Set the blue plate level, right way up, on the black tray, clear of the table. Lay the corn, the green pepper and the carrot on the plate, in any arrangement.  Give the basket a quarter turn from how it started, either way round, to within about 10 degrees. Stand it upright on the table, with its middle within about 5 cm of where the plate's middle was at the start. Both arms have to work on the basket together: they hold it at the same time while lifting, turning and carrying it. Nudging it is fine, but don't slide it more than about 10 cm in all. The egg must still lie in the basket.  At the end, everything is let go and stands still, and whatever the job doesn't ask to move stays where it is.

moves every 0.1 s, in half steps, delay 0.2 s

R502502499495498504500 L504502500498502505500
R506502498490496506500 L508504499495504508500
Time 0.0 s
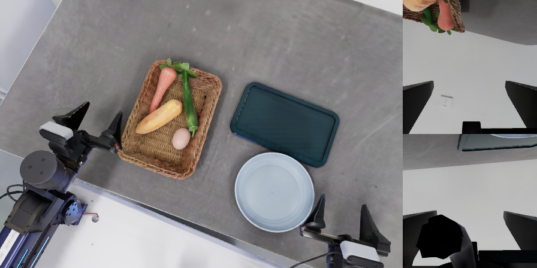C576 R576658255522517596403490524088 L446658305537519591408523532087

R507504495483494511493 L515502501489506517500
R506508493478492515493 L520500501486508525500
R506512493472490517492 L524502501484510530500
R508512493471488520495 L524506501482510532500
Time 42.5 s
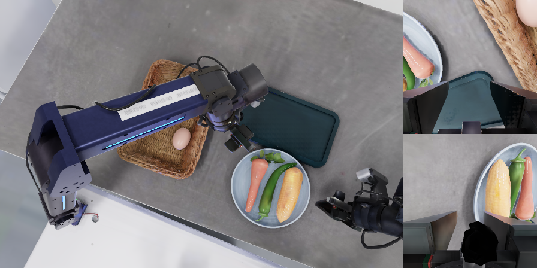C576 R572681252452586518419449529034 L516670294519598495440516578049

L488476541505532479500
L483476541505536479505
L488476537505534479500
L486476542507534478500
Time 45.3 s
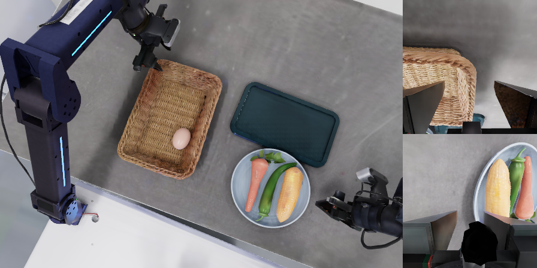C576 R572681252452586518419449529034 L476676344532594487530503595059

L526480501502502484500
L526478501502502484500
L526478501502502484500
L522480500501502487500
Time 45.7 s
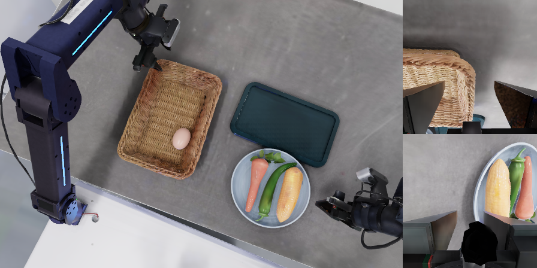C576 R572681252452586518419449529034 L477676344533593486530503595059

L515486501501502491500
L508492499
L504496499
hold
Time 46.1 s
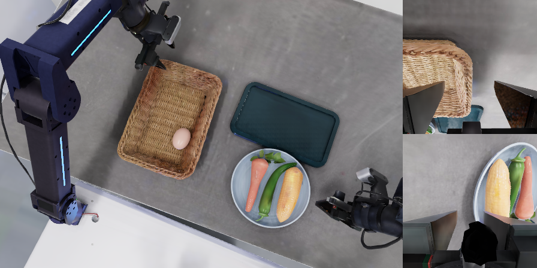C576 R572681252452586518419449529034 L479674344538591487531501595059

hold
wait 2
R494502507
R488502513
R480514516
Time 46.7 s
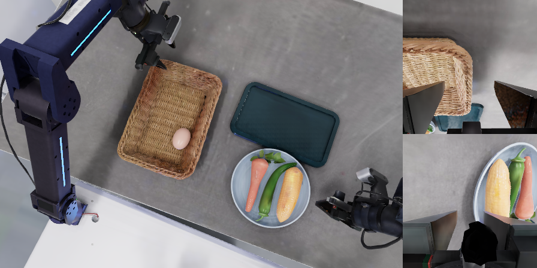C576 R571681252452586518419449529034 L480673344539591486531501595059

R480524514
R486520509
R492518507
R491518505
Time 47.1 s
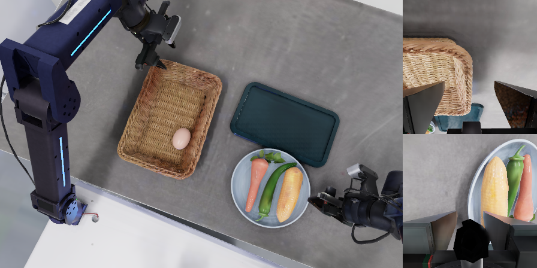C576 R568684254452586518419449529034 L480673344539591486531501595059

R491518505
R493516505
R493516505
R493516505
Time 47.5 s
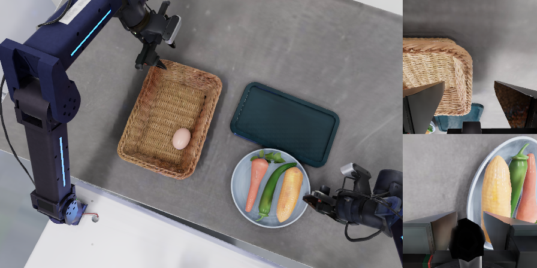C576 R566687255452586518419449529034 L480673344539591486531501595059

R493514505
R495510504
R499506503500500500466
R500504500500500500466
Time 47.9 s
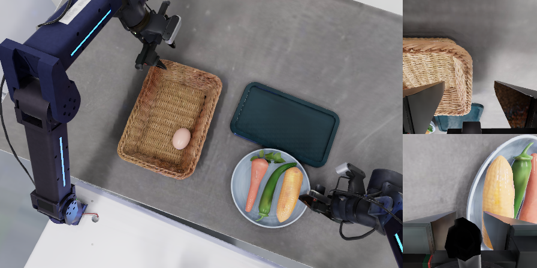C576 R565690255452586518419449530034 L480673344539591486531501595059

R500502500500500500481
R500502500500500500494
R500502500500500500494
R500500500500500500494
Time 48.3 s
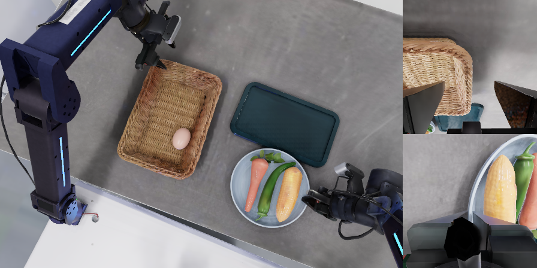C576 R564690256452586518419449529006 L480673344539591486531501595059

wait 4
R501494502
R501486504
R504468516
R503452525
R508456544
R511468558
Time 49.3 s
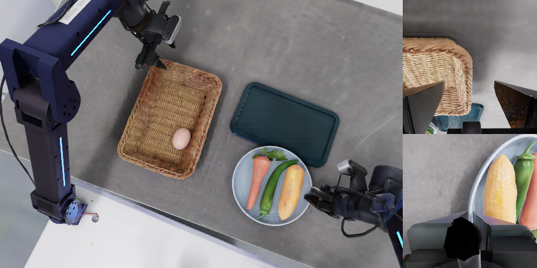C576 R566687258453587518419450529006 L480673344539591486531501595059

R506482545
R508490548
R510492560
R510494554
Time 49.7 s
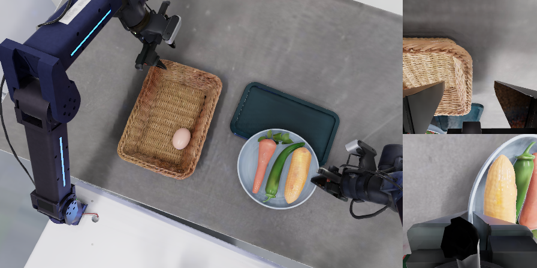C576 R568682267453587518419450529006 L480673344539591486531501595059

R511494556
R513494561
R510494554
R511494556
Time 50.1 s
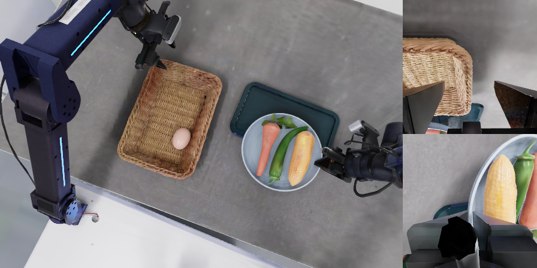C576 R572682279453587518419450529006 L480673344539591486531501595059

R510496560
R507498553
R506504543
R504508537
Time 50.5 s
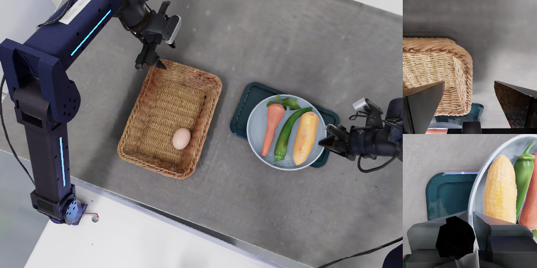C576 R575681291453587518418450529006 L480673344539591486531501595059

R505510535
R502506527
R499510515
R497514508
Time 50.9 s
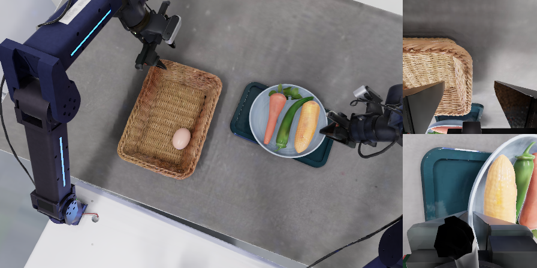C576 R577683298453587518419450529006 L480673344539591486531501595059

R496514506
R496514506
R496512506
R497512503
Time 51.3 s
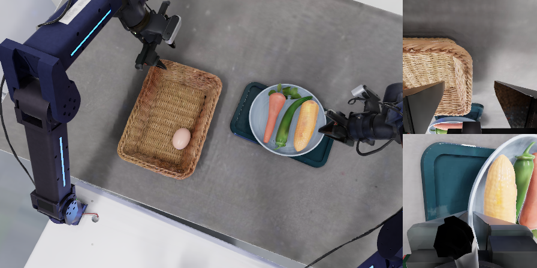C576 R577686299453587517419450530006 L480673344539591486531501595059

R496512501
R497508503
R497504503
R496502501
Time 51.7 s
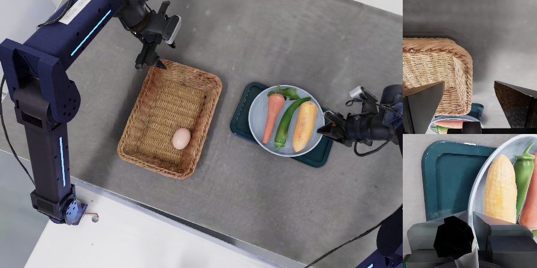C576 R577688299453586517419450530006 L480673344539591486531501595059

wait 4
R499502503500500500525
R498500501500500500525
R500500500500500500517
hold
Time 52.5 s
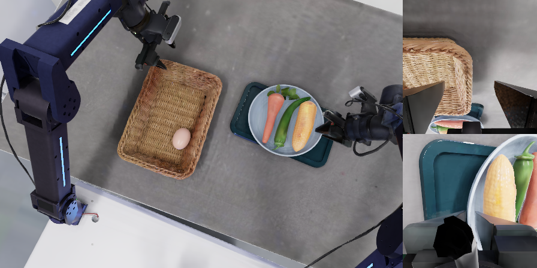C576 R576688299452586518420449530021 L480673344539591486531501595059

hold
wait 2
R507486497
R509472496
R509438495496508500500
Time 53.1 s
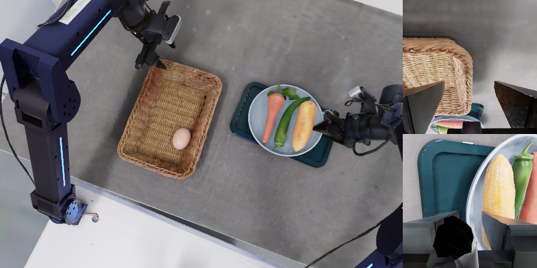C576 R576688299452586518420448530030 L480673344539591486531501595059

R505412492493516498500
R484408487491528499505
R465422481487536501505
R443454479485538501505
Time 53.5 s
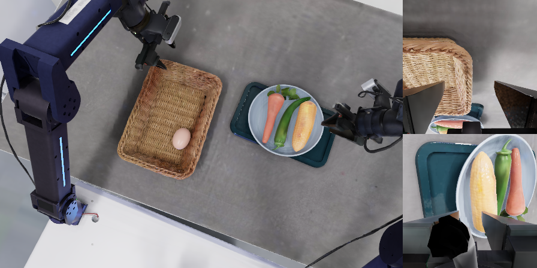C576 R578676299453586520422449536031 L480673344539591486531501595059

R431476477485536499500
R444488483489530498500
R447492486493530498500
R442498484493530498500
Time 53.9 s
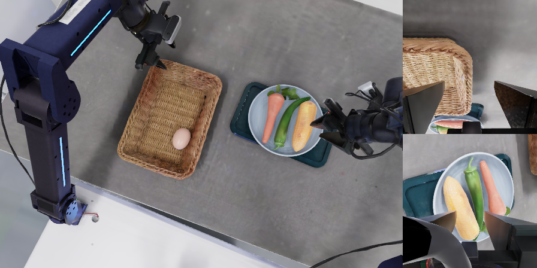C576 R566667294457588522432453556037 L480673344539591486531501595059

R434498485493530498500
R434496485493530498507
R436496484493532498507
R438498483492532497500
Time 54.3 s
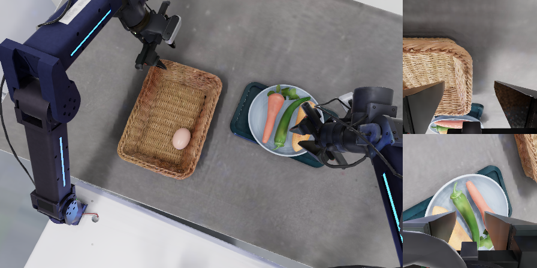C576 R553667290460589523442456569038 L480673344539591486531501595059

R438498483492532497500
R438498483493534498500
R438498483493534498500
R437498486493534498506
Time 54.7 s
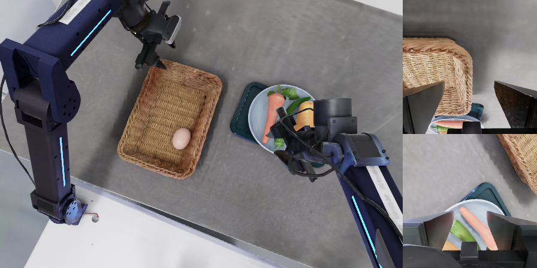C576 R539667286465591524455461580043 L480673344539591486531501595059

R436498484493534498506
R438498483493532498500
R440498482492534497500
R440496482492534497500
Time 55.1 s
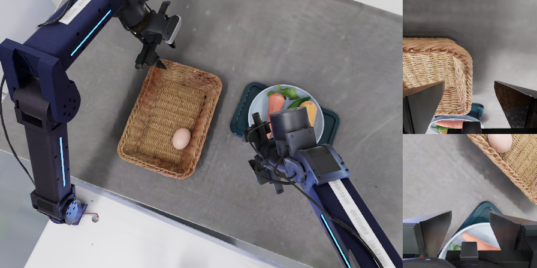C576 R525667281469592525470466589049 L480673344539591486531501595059

R440498482493534498500
R439500481493534498506
R439500481492534497506
R439500481492534497500
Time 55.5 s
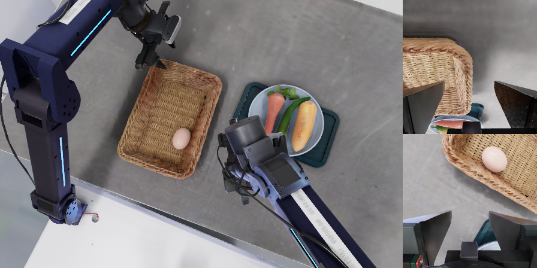C576 R511667277474593525487471595050 L480673344539591486531501595059

R441504480492534497500
R441508480490534497500
R446508482492532497500
R472504489495522498500
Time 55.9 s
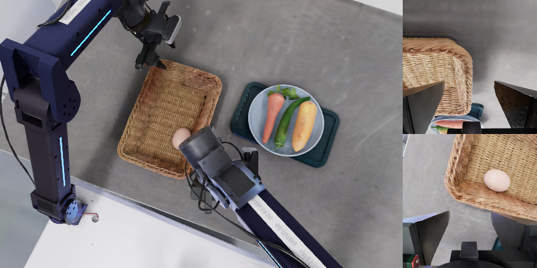C576 R497667273479595523504477597054 L480673344539591486531501595059

R480508493497518497507
R478512493497518497507
R473516491497518497500
R478510493497516497500
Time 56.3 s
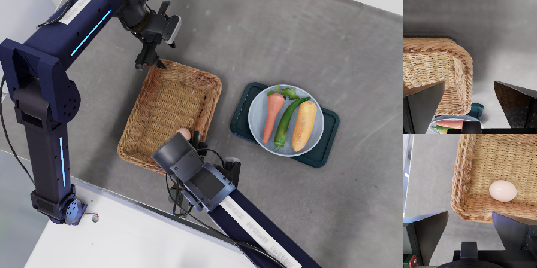C576 R489669271482596522517481597059 L480673344539591486531501595059

R486508497499514496500
R492506497499510496500
R495508498499508496500
R496510500499508496500
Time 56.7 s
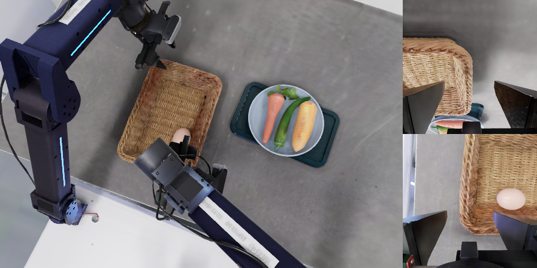C576 R484671270483596521524483595061 L480673344539591486531501595059

R495510498499508496500
R495510498499508496500
R499506498501506497500
R502504499
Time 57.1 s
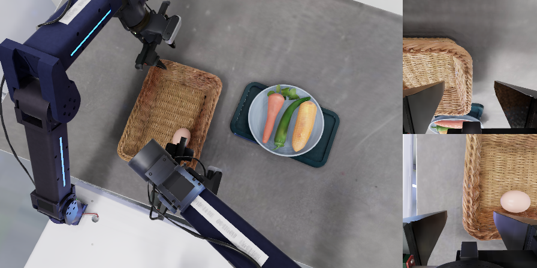C576 R482672269484597520528485595061 L480673344539591486531501595059

R504502500
R504500500
R506500500
R504500500
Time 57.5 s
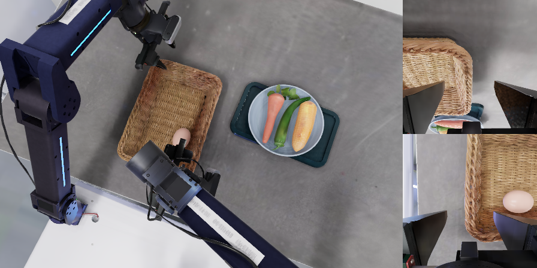C576 R481673269485597520530485594061 L480673344539591486531501595059

hold
hold
hold
hold
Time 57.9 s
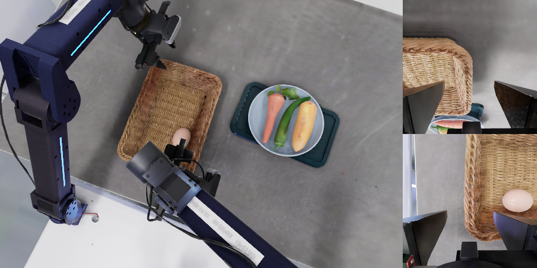C576 R482673269486597521530484594061 L480673344539591486531501595059

R499506503 L504508499
R497512503 L506516500
R498526505 L512526498
R497534508 L515532499
R497530508 L512530498
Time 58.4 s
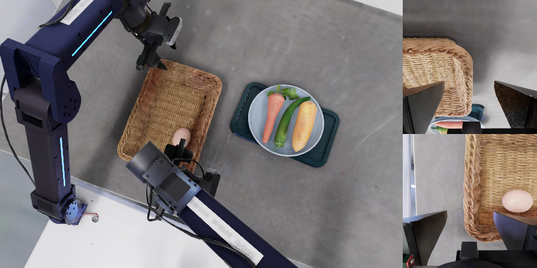C576 R481674269486597521530484594061 L480675343539591486532500595059

R498524507 L509528501
R498522505 L507524502
R500522504 L506524500
R499520503 L506522498
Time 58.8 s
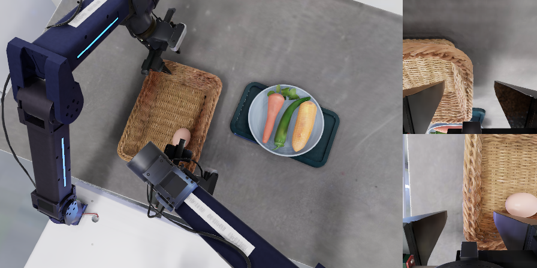C576 R481679270486597521531484594061 L482679343539591487533500595059

R499516503 L506520498
R499516503 L504520500
R499518503 L504520500
R501514502497498499460 L503516501499498503460
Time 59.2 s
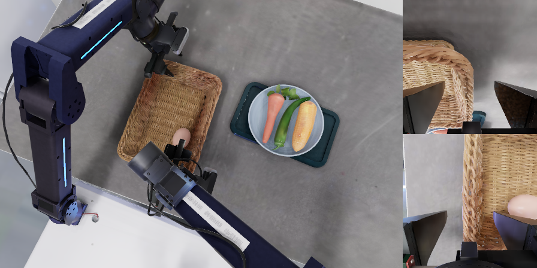C576 R480682271486597522531484594061 L484682342539591487533500595059

R503510501497498499460 L502512499499500503460
R502506499499498498460 L500508500501500502460
R500504500500498500473 L499508503501498502474
R499504496498498501480 L498508507503498501482
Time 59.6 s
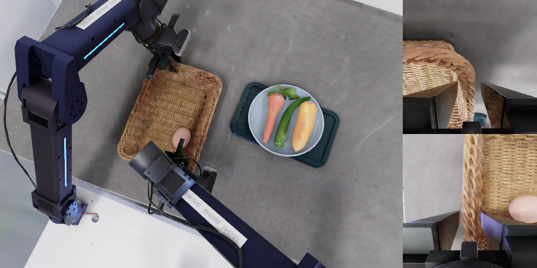C576 R480683272486597522531483594024 L484683342539591486533501595022

R499504496497498499480 L498508505503498501482
R499504496497498499480 L498506505503498501482
R499504498 L498506507
R499504498 L498506505
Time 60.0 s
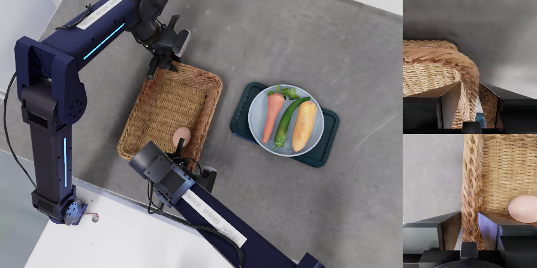C576 R480683272487597522531483594020 L484683342539591486533501595018

L498506505
L498506505
L498506505
L498506505
L498506505
L498506505
R499492498 L498494505
R499480498 L498484505
R503454497499498503490 L495458504501496502490
R507428497499494503490 L493430505502494499490
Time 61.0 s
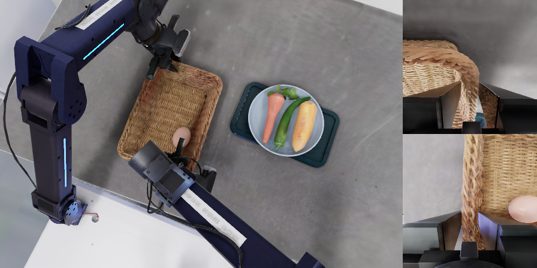C576 R480683272487597522530483594020 L484683342539591486532501595018

R526414490500486500490 L492416497502486499490
R542412486500480500490 L493410492504480499490
R558438478500476500490 L497436482504476499490
R567464474501474502490 L503464473502472499490
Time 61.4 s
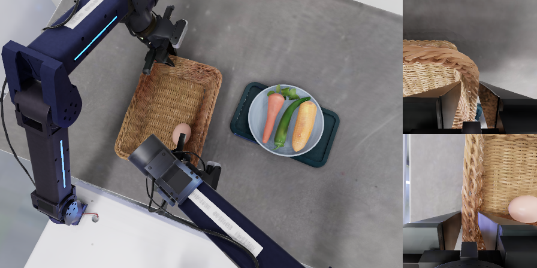C576 R483672271486597520524484596020 L483673341539591488526502597018

R569480474501474502490 L507478474504474499490
R571484479502474499490 L509482473504472499490
R574488480502474499490 L510482470506472498490
R570490482502474499490 L509486473506474498490
